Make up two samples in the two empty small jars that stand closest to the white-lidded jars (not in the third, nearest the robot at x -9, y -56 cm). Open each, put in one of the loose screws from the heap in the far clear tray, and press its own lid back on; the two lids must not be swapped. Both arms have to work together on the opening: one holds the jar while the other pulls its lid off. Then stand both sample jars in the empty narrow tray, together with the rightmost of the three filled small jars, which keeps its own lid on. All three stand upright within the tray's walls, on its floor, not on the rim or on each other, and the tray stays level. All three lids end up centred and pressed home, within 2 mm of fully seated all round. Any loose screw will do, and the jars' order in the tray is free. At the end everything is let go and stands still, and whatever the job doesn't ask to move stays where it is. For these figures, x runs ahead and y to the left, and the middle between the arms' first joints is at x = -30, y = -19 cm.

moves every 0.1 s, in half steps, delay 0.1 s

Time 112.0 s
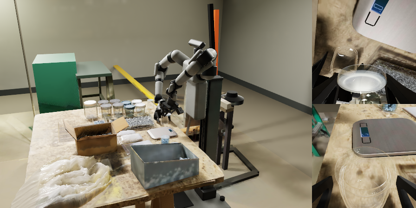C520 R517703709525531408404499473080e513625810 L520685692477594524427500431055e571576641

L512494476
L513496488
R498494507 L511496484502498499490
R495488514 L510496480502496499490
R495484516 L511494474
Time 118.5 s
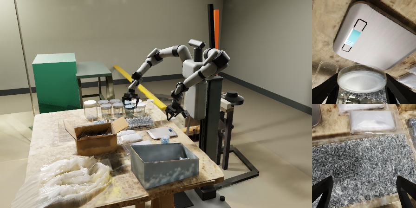C520 R454680713499574433401489489080e506601805 L525682671474594522436500424055e592577638

R474496485505500504500
R474494485505500504460
R474494485505500504460
R471494485505500504460
R470496483505500504471
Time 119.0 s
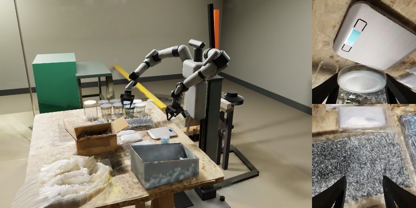C520 R448681711496577437401487490037e503603801 L525682671474594522436500424055e592577638

R470494483505500504487
R471494485505500504500
R471494485505502504500
R474494485505502504500
R475494484505500504500
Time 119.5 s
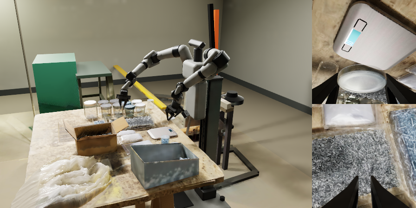C520 R440681709493580441401486491015e500604796 L525682671474594522436500424055e592577638

R472494483505500504500
R470496483505500504500
R471496482505500504500
R473496481505500504500
R473494481505500504500
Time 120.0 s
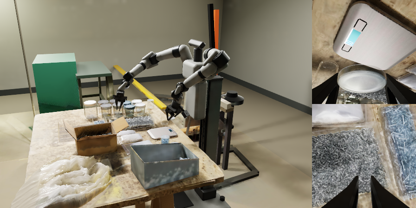C520 R434682707491583445402484492015e497606790 L525682671474594522436500424055e592577638

R471494479505500504500
R474494482505502504500
R477496480
R477498480505500504500
R474502479505500504500
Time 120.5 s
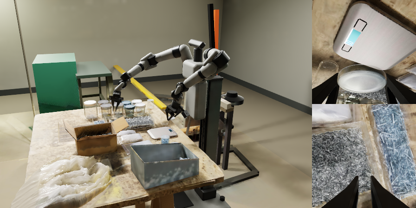C520 R427682704488585449402482493015e495607784 L525682671474594522436500424055e592577638

R477504477505500504500
R476500475505502504500
R477504477506502501500
R478502474506500501500
R480500477
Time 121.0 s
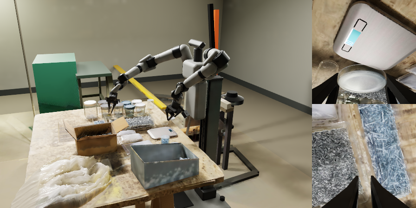C520 R420684701485588455402480494015e493609775 L525682671474594522436500424055e592577638

R485504476504500502500
R482506476505502504500
R484510472505500504500
R485510471504500502500
R484512472506500501500
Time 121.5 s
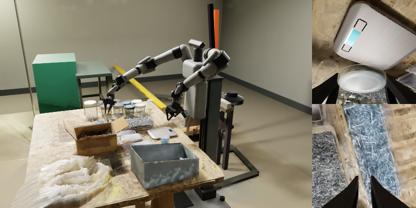C520 R415685697481589459403477494015e492611767 L525682671474594522436500424055e592577638

R484510472506500501500
R486510468503500500500
R491510469503500500500
R493516475
R495520476503498500500
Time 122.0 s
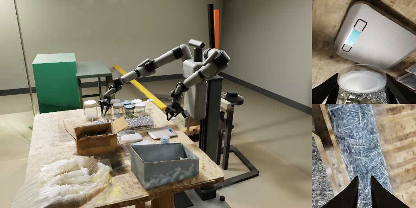C520 R409688694479591464403476495015e492612755 L525682671474594522436500424055e592577638

R496522478
R499522476502498499500
R502520476502500499500
R504522479
R502522483502498499500
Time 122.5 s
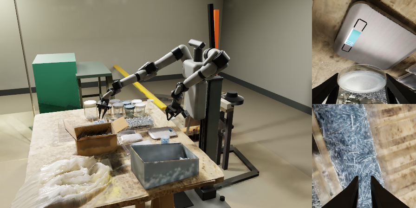C520 R405691691477591466404474496015e493615745 L525682671474594522436500424055e592577638

R500518487
R504512485
R508512487
R507512490
R504510492502500499500
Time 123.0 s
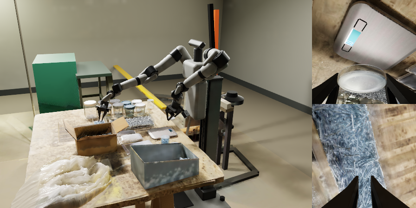C520 R405695690477592467404474495015e493622744 L525682671474594522436500424055e592577638

R506510491
R507510490
R506512491
R504510492
R506510491
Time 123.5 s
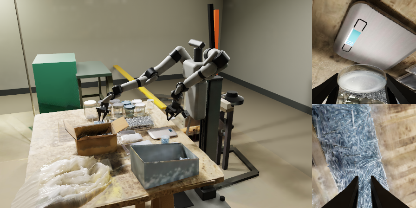C520 R405698690477592469403474495015e494626743 L525682671474594522436500424055e592577638

R506510488
R506508491
R507510490
R506510491
R504508492
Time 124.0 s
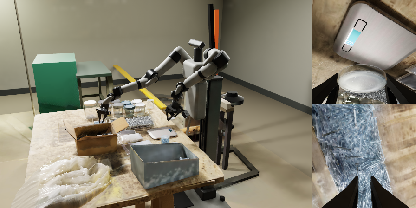C520 R405701690477592469403474495015e495628743 L525682671474594522436500424055e592577638

R506504491
R504498489
R503496490
R504496492
R503498490
